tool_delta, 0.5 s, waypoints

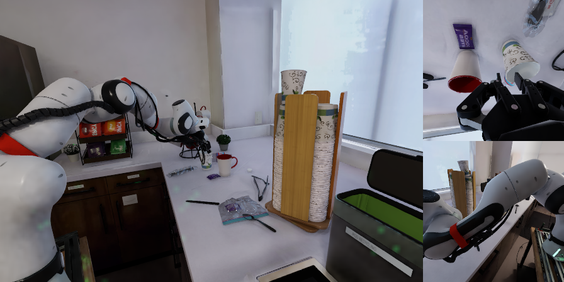R -46 376 1163, 34 87 37, -58 -12 81, 36. Camera 511, -1 27 96, 100 5 0

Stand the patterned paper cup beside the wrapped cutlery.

R500502544500500500500
